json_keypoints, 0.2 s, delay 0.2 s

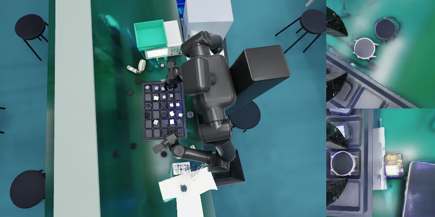R 113 -235 30, 0 0 -100, -99 11 0, 54. L 195 207 52, -1 -1 -100, 41 -91 1, 65. Camera 266 296 1483, -4 -24 -97, -99 16 1
{"right": {"points": [112.9, -234.4, 150.1, 149.7, -238.9, 30.1, 75.8, -230.4, 30.2]}, "left": {"points": [196.5, 208.6, 172.4, 212.5, 168.7, 52.7, 178.1, 246.0, 52.2]}}

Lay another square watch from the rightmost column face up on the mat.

{"right": {"points": [113.2, -233.9, 150.3, 150.0, -238.3, 30.4, 76.6, -229.8, 30.3]}, "left": {"points": [223.7, 232.2, 172.5, 241.3, 194.4, 52.2, 204.1, 270.7, 52.8]}}
